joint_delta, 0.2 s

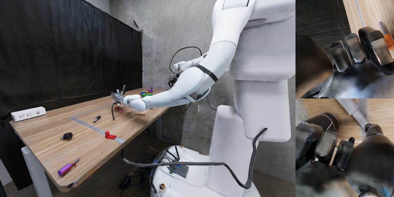R joints -34 -78 -44 -114 -26 -66 45, 484 -522 83, -17 -10 -98, -62 78 3, 33, tips -23 -140 244, -23 -186 246, -5 -142 145, 21 -138 143, 37 -147 131. L joints 50 30 22 -72 -39 -16 -5, 649 194 143, 45 -87 21, 80 28 -52, 95, tips -54 114 232, -59 225 229, -20 155 132, 0 156 130, 15 166 116. Camera 20 779 294, 52 -82 -26, -84 -54 0

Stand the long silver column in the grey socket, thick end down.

R510509475513458500525501
